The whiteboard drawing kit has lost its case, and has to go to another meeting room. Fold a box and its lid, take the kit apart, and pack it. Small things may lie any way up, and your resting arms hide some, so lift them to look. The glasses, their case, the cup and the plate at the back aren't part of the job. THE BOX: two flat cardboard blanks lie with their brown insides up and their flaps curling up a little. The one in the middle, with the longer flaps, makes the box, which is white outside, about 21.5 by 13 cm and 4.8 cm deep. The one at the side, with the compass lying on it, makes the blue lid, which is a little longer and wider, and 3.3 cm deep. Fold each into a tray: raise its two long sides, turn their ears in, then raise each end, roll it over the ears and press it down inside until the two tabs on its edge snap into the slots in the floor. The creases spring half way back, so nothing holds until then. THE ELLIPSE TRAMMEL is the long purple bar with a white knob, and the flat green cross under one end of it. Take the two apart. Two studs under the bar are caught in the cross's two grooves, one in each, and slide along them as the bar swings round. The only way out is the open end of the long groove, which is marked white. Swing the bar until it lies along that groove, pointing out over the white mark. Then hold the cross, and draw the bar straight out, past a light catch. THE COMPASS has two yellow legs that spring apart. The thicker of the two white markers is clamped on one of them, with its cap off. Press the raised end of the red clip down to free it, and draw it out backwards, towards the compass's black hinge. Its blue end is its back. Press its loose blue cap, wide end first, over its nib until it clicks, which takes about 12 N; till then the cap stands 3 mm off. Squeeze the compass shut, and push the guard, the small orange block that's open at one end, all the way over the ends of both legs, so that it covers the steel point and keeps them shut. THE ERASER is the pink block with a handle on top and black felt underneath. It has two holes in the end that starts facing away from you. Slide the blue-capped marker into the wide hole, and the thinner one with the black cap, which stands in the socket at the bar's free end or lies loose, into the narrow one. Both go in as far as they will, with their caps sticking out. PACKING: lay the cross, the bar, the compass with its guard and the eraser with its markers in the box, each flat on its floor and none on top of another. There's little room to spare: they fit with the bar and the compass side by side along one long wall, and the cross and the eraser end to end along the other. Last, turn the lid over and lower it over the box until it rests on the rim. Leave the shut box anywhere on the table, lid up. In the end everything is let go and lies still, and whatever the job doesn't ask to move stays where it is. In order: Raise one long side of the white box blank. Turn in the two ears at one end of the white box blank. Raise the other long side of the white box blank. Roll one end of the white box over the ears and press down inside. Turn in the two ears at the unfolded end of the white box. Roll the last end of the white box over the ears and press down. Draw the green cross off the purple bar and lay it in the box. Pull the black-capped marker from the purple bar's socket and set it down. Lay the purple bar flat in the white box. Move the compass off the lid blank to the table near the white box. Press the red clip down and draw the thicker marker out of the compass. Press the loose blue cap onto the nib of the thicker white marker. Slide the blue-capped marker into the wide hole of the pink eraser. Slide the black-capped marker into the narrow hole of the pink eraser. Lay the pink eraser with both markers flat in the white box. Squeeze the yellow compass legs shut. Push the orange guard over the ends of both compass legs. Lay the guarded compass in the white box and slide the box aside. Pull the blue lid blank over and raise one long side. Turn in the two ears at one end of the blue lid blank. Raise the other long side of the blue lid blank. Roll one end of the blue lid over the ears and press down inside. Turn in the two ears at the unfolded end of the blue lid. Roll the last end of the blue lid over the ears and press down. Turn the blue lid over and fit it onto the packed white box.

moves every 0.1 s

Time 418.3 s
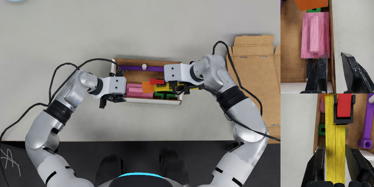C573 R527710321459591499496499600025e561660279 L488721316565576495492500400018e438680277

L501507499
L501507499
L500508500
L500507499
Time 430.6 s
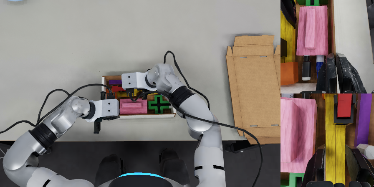C573 R497730322459591497491499600025e537673285 L483724302565576503502502400002e427678264

R502502499
R502503499
R502504500
R502504500
R502504500
R502503499500500499514
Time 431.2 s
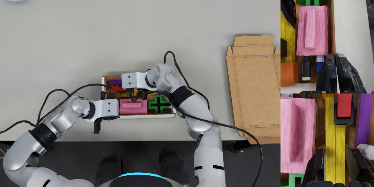C573 R497730323458591497491499600026e536673285 L483724302565576503502502400002e427678264

R502502499500500499505
R502502499
R502502499
R502496499
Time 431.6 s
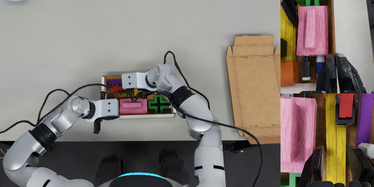C573 R497730322458591497491499600030e537673285 L483724302565576503502502400002e427678264

R502491499
R501483499
R499478498
R499467498
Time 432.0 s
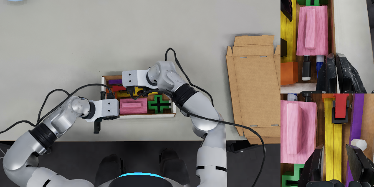C573 R498723323459591498492498600030e540669286 L483724302565576503502502400002e427678264

R499459497
R507461496501504500500
R513468494502508500500
R522483493504514500500
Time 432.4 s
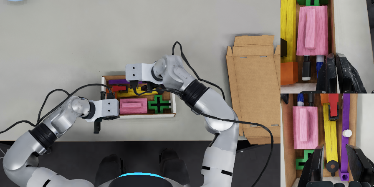C573 R502710323460591504499495600030e546661285 L483724302565576503502502400002e427678264

R526493493506517500500
R530499493507519500500
R529501492507519500500
R529500493508519500500
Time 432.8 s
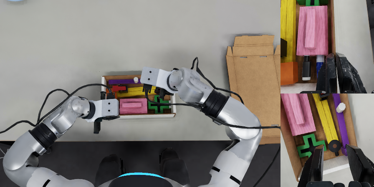C573 R514710321464591522523486596030e559660280 L483724302565576503502502400002e427678264

R530499494508519500500
R531498495508519500500e524515484
R531498495509519500500e522517484
R531496497510520500500
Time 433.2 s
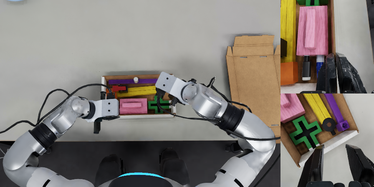C573 R526711318472588538546477586030e567665274 L483724302565576503502502400002e427678264

R532493498510520500500
R532495497509520501500
R533495497510520501500
R533496497510519500500
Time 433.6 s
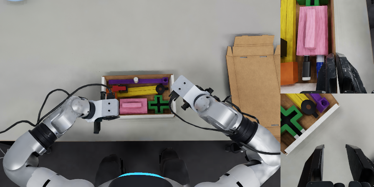C573 R538711316485583553566469568030e573669267 L483724302565576503502502400002e427678264

R533495497510519500500e516499478
R533495497510520500500e515496478
R532497496509520501500
R530500494508519502500
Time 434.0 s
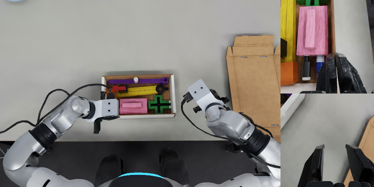C573 R550710315501577564580461546030e578669258 L483724302565576503502502400002e427678264

R532497497510520501500
R532497497510520501500
R533497497510520501500
R534499497510520500500
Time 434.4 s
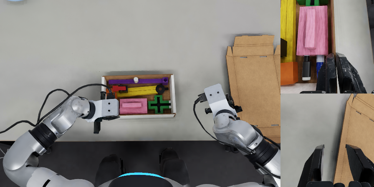C573 R562710313518570569588457520030e581669251 L483724302565576503502502400002e427678264

R533500498510520500500
R522500499507513500500
R512507501504507500500
R507514501502503499500
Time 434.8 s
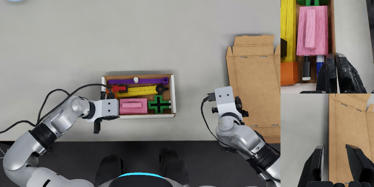C573 R568712312527565571590458504030e581670248 L483724302565576503502502400002e427678264

R506519499
R505518498
R503515499
R503513498
